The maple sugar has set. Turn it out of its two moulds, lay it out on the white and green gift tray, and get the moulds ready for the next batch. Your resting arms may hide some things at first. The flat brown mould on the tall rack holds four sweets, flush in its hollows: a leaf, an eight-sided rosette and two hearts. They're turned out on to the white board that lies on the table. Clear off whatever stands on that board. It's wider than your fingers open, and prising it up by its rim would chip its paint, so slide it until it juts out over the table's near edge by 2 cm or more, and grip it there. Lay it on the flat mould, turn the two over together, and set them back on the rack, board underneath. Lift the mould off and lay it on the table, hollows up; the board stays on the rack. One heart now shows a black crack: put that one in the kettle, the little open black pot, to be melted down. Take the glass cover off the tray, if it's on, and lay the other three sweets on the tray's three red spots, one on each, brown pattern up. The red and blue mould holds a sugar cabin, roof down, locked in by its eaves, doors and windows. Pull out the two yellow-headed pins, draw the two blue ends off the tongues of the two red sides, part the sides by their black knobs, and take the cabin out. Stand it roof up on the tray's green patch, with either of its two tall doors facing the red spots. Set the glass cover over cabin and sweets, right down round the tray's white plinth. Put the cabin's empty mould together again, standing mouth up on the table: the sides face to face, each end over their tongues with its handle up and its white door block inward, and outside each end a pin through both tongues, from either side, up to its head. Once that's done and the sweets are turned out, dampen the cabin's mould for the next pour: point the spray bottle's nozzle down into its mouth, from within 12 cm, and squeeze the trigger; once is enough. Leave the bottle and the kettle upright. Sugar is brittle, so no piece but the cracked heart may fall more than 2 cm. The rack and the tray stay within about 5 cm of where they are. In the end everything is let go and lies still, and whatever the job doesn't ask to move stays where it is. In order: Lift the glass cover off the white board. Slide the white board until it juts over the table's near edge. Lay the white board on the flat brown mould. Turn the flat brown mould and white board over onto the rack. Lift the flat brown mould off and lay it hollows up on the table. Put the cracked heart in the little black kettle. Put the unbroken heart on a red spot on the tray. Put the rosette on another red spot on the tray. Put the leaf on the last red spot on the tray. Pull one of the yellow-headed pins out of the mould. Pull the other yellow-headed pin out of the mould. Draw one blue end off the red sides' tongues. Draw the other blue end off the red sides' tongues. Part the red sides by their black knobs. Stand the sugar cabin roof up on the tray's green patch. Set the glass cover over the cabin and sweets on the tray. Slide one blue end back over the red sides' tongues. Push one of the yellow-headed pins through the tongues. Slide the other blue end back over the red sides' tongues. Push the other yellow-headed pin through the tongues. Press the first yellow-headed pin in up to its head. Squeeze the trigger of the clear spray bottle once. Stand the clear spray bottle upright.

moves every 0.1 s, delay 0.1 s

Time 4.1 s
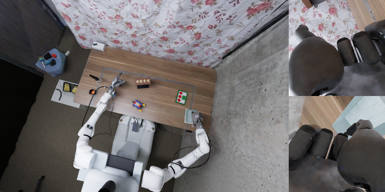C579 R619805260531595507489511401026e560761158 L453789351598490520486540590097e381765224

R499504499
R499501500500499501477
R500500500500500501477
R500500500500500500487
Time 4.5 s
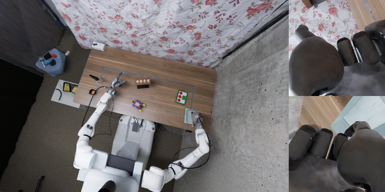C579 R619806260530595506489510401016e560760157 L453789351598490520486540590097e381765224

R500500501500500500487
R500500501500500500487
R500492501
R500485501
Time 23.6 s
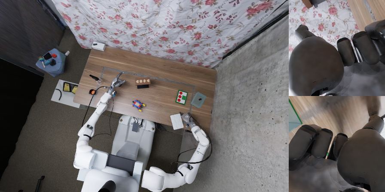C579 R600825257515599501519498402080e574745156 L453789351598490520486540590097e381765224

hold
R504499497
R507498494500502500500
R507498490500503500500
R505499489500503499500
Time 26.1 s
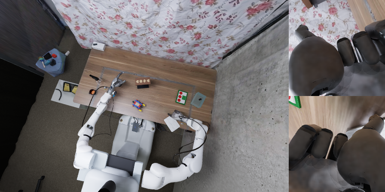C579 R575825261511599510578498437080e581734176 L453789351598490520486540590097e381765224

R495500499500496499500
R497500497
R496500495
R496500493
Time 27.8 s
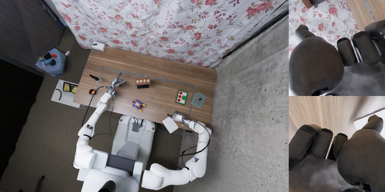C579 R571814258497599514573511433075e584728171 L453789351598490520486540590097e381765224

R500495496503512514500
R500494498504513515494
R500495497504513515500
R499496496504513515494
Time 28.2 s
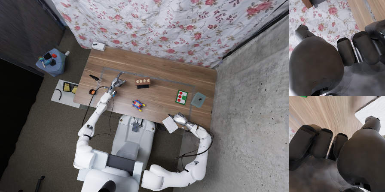C579 R569811257479596520556529423066e583730165 L453789351598490520486540590097e381765224

R498496497504512515500
R498496497504512515495
R499495497504513515500e490518482
R499495496503513514500e488519481
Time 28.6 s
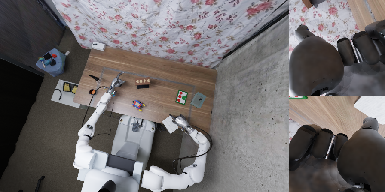C579 R567810255463588530535543417057e581734160 L453789351598490520486540590097e381765224

R499493498504513515500
R499492498504513515495
R498495497503513515495
R498496496502513515500
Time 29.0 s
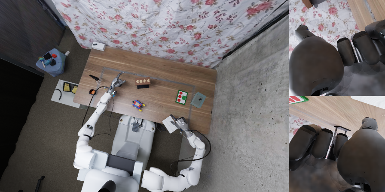C579 R566807254451577541509552415052e576741152 L453789351598490520486540590097e381765224

R497496496502512516500
R497496496501512516495
R497496496501512515495e481516480
R497496496500512515484e480515478
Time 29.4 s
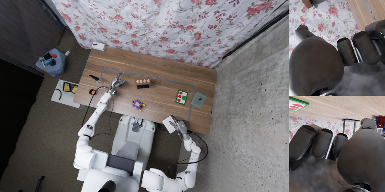C579 R564806253443564552483552416047e571746145 L453789351598490520486540590097e381765224

R497494497500512516486
R498494497499512516495
R496496495498511516500
R495497495497511516500
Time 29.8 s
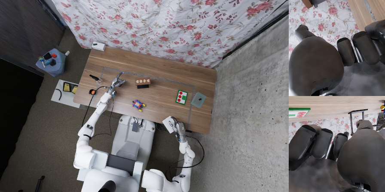C579 R562804251439551561458544421030e564750137 L453789351598490520486540590097e381765224

R495498495497510516500
R494498495495509516500
R495499495494508516500
R493499494493507516500
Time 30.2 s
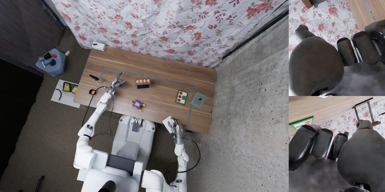C579 R561803249437540567438527426030e559749128 L453789351598490520486540590097e381765224

R494500494493507517500
R493500493493507517500
R494501492493508516500
R493502491493508516500
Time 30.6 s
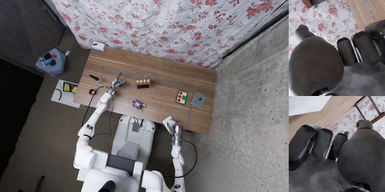C579 R559804247436532570427503432030e556745120 L453789351598490520486540590097e381765224

R494501490494508517500
R494502490495508517500e486494482
R494503489495509516500e484495482
R495503488495510516500
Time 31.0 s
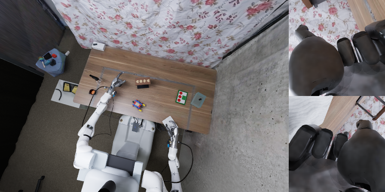C579 R556805243438523575422479442030e553742113 L453789351598490520486540590097e381765224

R495503488496510516500
R494504487496510517500
R493506486496510517500
R493507485496510516500
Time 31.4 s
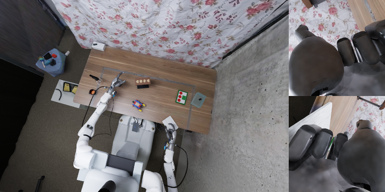C579 R554807238445514582422457455030e547739107 L453789351598490520486540590097e381765224

R493507485497510516500
R494507485497510517500
R494508485496511517500
R495508486496510516500
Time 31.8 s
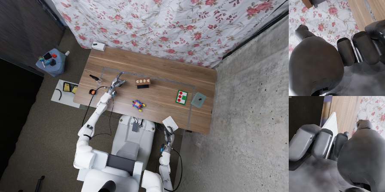C579 R552810232456506589429437469030e542736103 L453789351598490520486540590097e381765224

R496508488497510516500
R499509489497510517500e485496491
R499509489496510517500
R502508490496510516500
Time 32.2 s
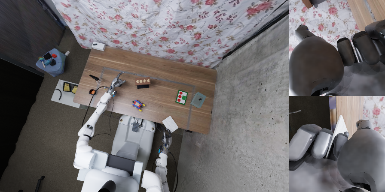C579 R551814226468501595443420482030e537734099 L453789351598490520486540590097e381765224

R504508491497510516500
R506509492497510516500
R507509493497510516500
R509509495497510516500
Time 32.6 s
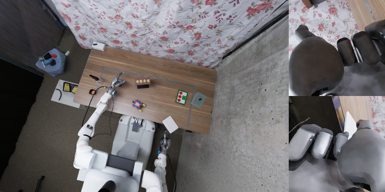C579 R552818222482500598462408493030e534732097 L453789351598490520486540590097e381765224

R510510495497509516500
R511510496497509516500
R512510496497509516500
R512509498497509515500
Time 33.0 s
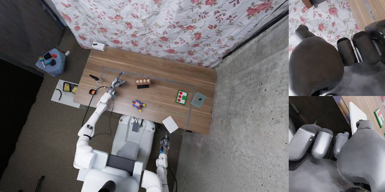C579 R555823219496503600486401502030e534732097 L453789351598490520486540590097e381765224

R512508499497508513500
R509504501498505509500
R507501505500503505500
R505500509500502503500
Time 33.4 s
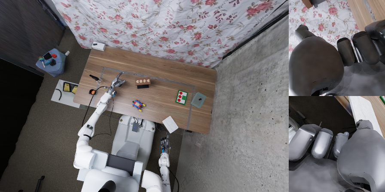C579 R558827218505507600503400506030e535732097 L453789351598490520486540590097e381765224

R505501510
R505500510500501502500
R504501509500501503500
R504501508500501502500
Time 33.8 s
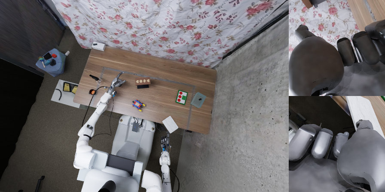C579 R559827221507507599507401507030e536734099 L453789351598490520486540590097e381765224

R504500506
R502499503
R501499502
R501499502
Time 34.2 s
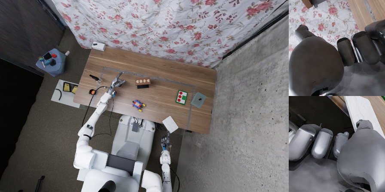C579 R560827222508508599509401507030e537735099 L453789351598490520486540590097e381765224

R501499501
R501499502
R501499502
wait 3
R500500513
R499500525500501501500
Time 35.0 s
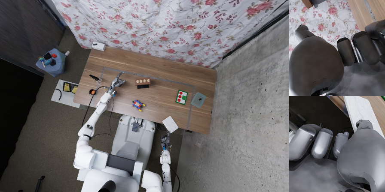C579 R560827223508508599508401507030e537736100 L453789351598490520486540590097e381765224

R498499521
R498499518
R500501517
R500500515
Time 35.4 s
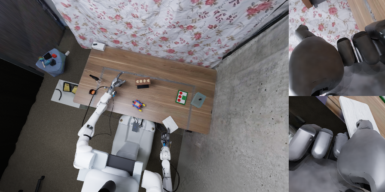C579 R560827231508508599509401507030e538741104 L453789351598490520486540590097e381765224

R500500506500501500481
R499501500500501500481
R499501500500500500494
hold
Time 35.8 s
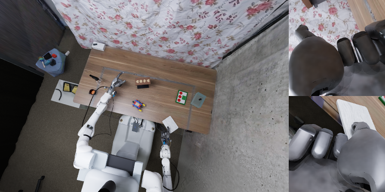C579 R560827234509508599509401507010e538743106 L453789351598490520486540590097e381765224

hold
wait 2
R499501499500500500490
R499500500500500500490
hold
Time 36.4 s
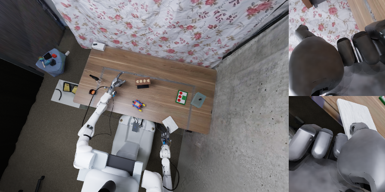C579 R560827234508508599509401507004e538743106 L453789351598490520486540590097e381765224

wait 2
R500493500
R500486500
R501481500
R502479500
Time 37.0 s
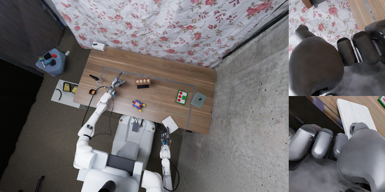C579 R559824234509508599509401507004e538742105 L453789351598490520486540590097e381765224

R502486500
R502494500
hold
hold
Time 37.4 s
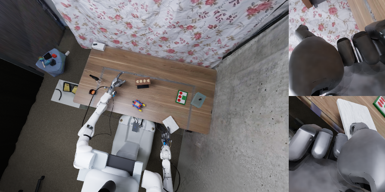C579 R560820234509507599509401507004e539740104 L453789351598490520486540590097e381765224

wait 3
R494488508501496502499
R488476517503492504499
R485463526505488504499
R484458529505486505499
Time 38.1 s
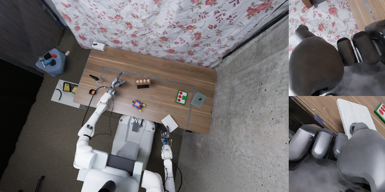C579 R556814238501506600513401506004e543739105 L453789351598490520486540590097e381765224

R484455531506485505499
R485454532506485504499
R485454532506485504499
R484454532506485504499
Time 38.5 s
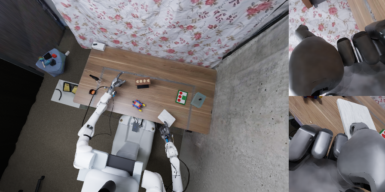C579 R547797250479498598522402503004e554735110 L453789351598490520486540590097e381765224

R485455532506486505499
R485456533506486505499
R485458534505486504499
R484459535505486503499
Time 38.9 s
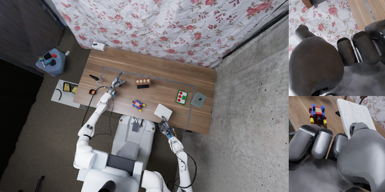C579 R539780262460489591530405501004e566733122 L453789351598490520486540590097e381765224

R481463538505486502499
R477468540504486501499
R478478536502488499499
R481486532501490497499
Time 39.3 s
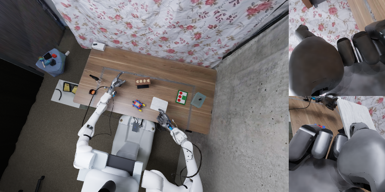C579 R530766276443482580533406502004e579728141 L453789351598490520486540590097e381765224

R482490530501491497499e513492545
R482494530501492496499e507507543
R479496532500493496499
R478496533500493495499
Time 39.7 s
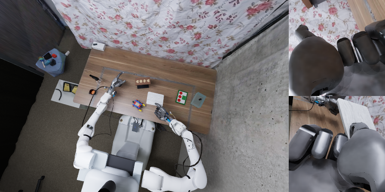C579 R523762288433485573527404505004e584725159 L453789351598490520486540590097e381765224

R485496520501495497499e495522529
R485498520501496497499e493519529
R483504527500496494499
R477503532500494493499
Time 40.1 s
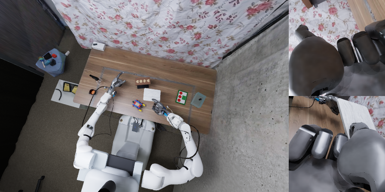C579 R516763297427490568520402507004e582732173 L453789351598490520486540590097e381765224

R475503532500494493499e492502548
R477503532500494493499e492494547
R478506532499495492499
R485504519499497495499
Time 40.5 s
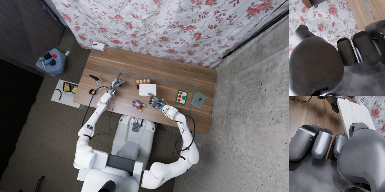C579 R508765310422499562509401509004e579734191 L453789351598490520486540590097e381765224

R486504519500497496499e494490527
R487509525499496495499e492486533
R484510528499496495499
R488507520500497496499
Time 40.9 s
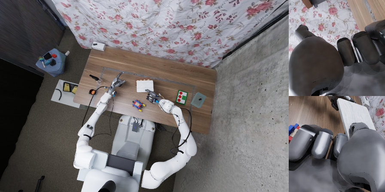C579 R502767319419504558502400510004e575731203 L453789351598490520486540590097e381765224

R493508516e495488518
R496509514e497486515
R499511513499500498499
R499510511
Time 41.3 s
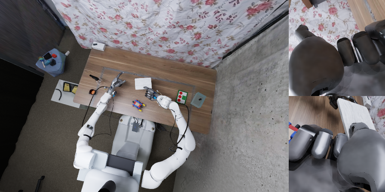C579 R499770325418507557499400510004e572728211 L453789351598490520486540590097e381765224

R497506509
R497504507e498491508
R498504506e499489508
R500505507500499499499
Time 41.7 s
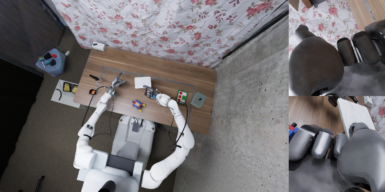C579 R498773328418507556498401510004e570727214 L453789351598490520486540590097e381765224

R501506507
R498503505
R498501503
hold
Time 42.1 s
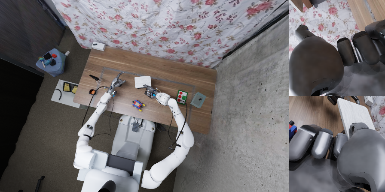C579 R498774330417508556498401510004e569726216 L453789351598490520486540590097e381765224

hold
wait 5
R500505502501500499500
R501508504
R501509503
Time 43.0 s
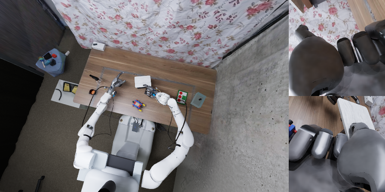C579 R498775331417508556497400509004e569726217 L453789351598490520486540590097e381765224

R501508502
R500508501
R500508500
R500509499
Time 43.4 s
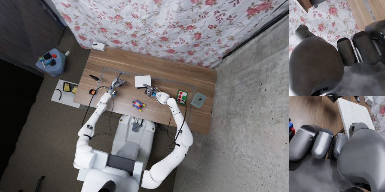C579 R499777332417508556496400509004e568726217 L453789351598490520486540590097e381765224

R500508499
R500505499500500500540
R500503500501500500540e502497499
R500503500500500500529e502496500
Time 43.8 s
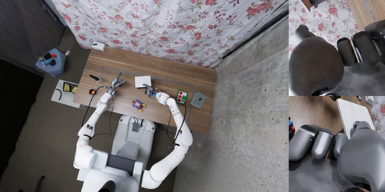C579 R498779332417507556497400508026e568727217 L453789351598490520486540590097e381765224

R502502499500501499510
hold
hold
hold
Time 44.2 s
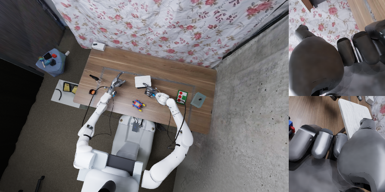C579 R498780332417508556496400508044e568726217 L453789351598490520486540590097e381765224

hold
hold
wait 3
R499503502502506502500
R498505505505512505500
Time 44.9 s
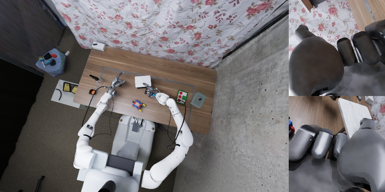C579 R499780333419507558497400507044e569727216 L453789351598490520486540590097e381765224

R495506503507514506500
R494504502507514506500
R494501502507514506500
R495500503507514506500
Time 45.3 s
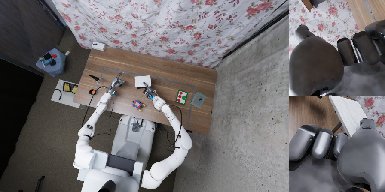C579 R499781335432495573505400498044e569736209 L453789351598490520486540590097e381765224

R494500503507514507500
R492500503507513507500
R493500502506511505500
R495500502505509504500
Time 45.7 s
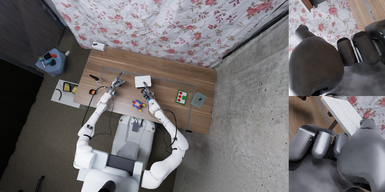C579 R498781337449483584511402486044e565744205 L453789351598490520486540590097e381765224

R496500501503504503481
R496501500500501501481
R499499500500500500494
hold
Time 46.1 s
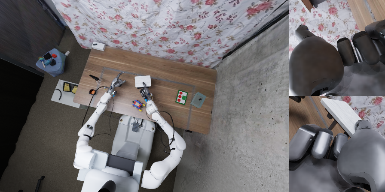C579 R497782337455479587513402483027e562748204 L453789351598490520486540590097e381765224

hold
hold
hold
R500500501500500500473
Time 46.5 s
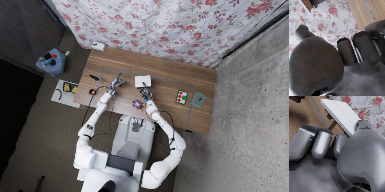C579 R497781337455479587513402483027e562748204 L453789351598490520486540590097e381765224

R500500501500500500473
R499500500500500500482
R499501500500500500482
R500501500500500500482
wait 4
R500487497
R500474493501500498490
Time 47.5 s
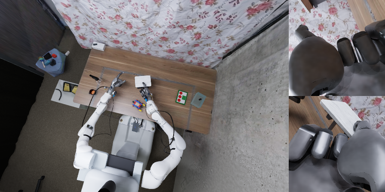C579 R497781337455479587513402483021e563748204 L453789351598490520486540590097e381765224

R501466495505500491490
R502464500509500485490
R500476501509500484490
R498486500508499483490
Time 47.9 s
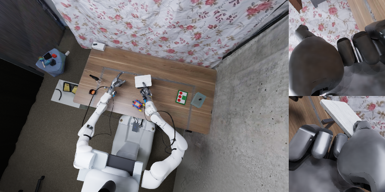C579 R498772335452481585498403477021e565745204 L453789351598490520486540590097e381765224

R498491500508499483490
R497490501508499483490
R497491501508500483490
R497490502509500483490
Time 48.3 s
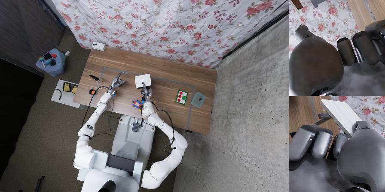C579 R498769335447485583474409467021e564744206 L453789351598490520486540590097e381765224

R498491502508499483490
R499492502508499482490
R499491502508500482490
R498492502508500483490
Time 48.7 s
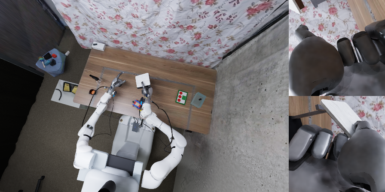C579 R497767335443490582452423457021e563744208 L453789351598490520486540590097e381765224

R498492502508499483490
R500493501508500483490
R503494501508501483490e484526484
R504493502507501484490
